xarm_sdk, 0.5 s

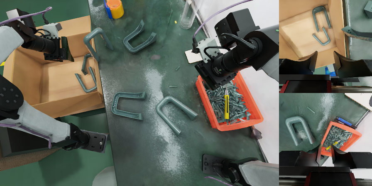R 293 -182 146, 16 11 -98, 68 -73 3, 35. L 361 479 80, 39 -3 -92, 7 -100 7, 61. Camera 86 14 610, 27 13 -95, 17 -98 -8
right.set_servo_cartesian([293.4, -181.7, 146.2, 178.4, -11.0, 43.5])
right.set_gripper_position(341)
left.set_servo_cartesian([360.9, 478.5, 80.1, 175.8, -22.9, 5.6])
left.set_gripper_position(599)

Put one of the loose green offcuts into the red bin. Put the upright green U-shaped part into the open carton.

right.set_servo_cartesian([297.4, -145.2, 135.5, 179.6, -7.8, 63.3])
left.set_servo_cartesian([382.0, 434.1, 152.7, 175.1, -25.3, -12.4])
left.set_gripper_position(606)
